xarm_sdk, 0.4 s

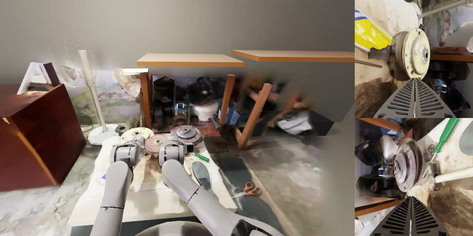R 683 38 125, 84 1 -54, -54 -1 -84, 0. L 677 215 127, 84 5 -54, 54 2 84, 0. Base. Camera 37 26 665, 87 -1 -50, 0 -100 1
right.set_servo_cartesian([683.4, 37.6, 125.1, -122.6, -0.4, -89.2])
right.set_gripper_position(0)
left.set_servo_cartesian([677.1, 215.4, 126.8, 122.5, -0.5, 92.9])
left.set_gripper_position(0)
base.move(0.0, 0.0, 0.0)

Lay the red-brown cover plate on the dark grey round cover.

right.set_servo_cartesian([711.7, 5.7, 136.6, -122.6, 0.2, -90.1])
left.set_servo_cartesian([707.5, 183.5, 136.2, 122.8, -0.5, 92.1])
